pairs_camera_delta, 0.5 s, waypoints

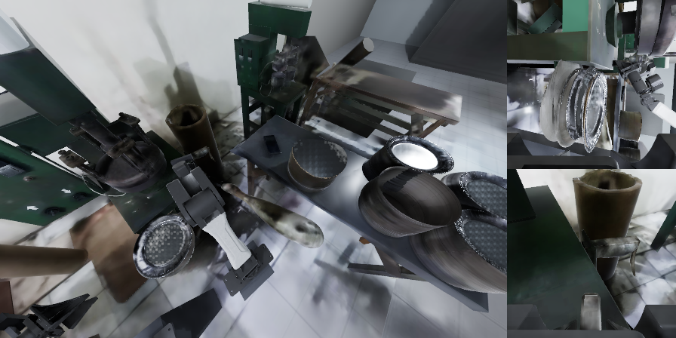R -339 27 803, -38 -38 84, 90 -37 24, 36. L -553 440 475, 37 -54 76, 18 -76 -63, 51. Camera 674, 0 -57 -82

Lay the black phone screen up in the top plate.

R: position x=+17 y=+4 z=-55 rotation rx=+1.6 ry=-1.0 rz=+0.8 grip=-1 | L: position x=+0 y=+0 z=+0 grip=-1
